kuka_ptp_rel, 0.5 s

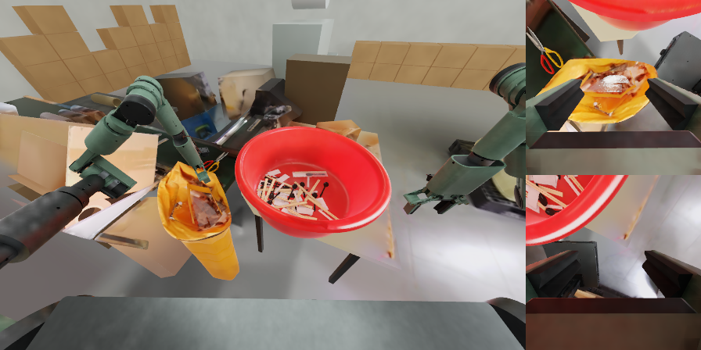R joints 148 -40 -93 -116 104 143 73, 395 -457 324, -1 0 -100, 2 -100 0, 75. L joints 19 70 -49 -104 -68 117 -19, 574 243 312, 18 -8 -98, -87 -48 -12, 75. Torso joints 597. Base. Head 0 45. Camera 105 1 766, 71 3 -70, 2 -100 -2

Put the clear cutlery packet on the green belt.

L: PTP_REL {A1 -19.56, A2 -6.38, A3 24.78, A4 2.47, A5 -23.12, A6 -15.41, A7 10.33}
